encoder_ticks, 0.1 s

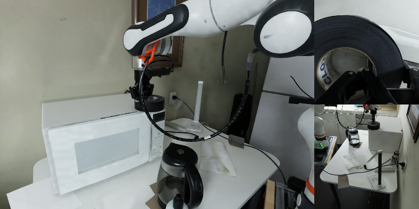R joints 47 31 -55 -89 25 107 -10, 667 33 333, -1 0 -100, 4 100 0, 44. Camera 191 545 551, 58 -76 -30, -79 -61 4
2577,2398,1424,1040,2331,3264,1934,44

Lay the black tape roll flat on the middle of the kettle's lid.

2568,2401,1422,1078,2323,3230,1941,3
